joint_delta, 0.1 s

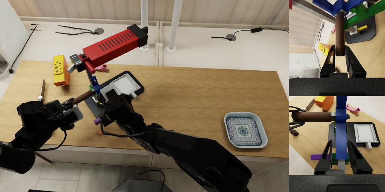R joints 56 136 -87 -17 -11 9, 364 148 187, 66 59 -47, 66 -75 -2, 31. L joints -9 101 -15 -57 -5 60, 350 265 197, 88 -19 -44, -48 -41 -78, 20. Camera 40 -6 774, 53 4 -85, 7 -100 0

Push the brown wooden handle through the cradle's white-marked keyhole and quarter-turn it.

R500500500500500500501 L500500501499501501515
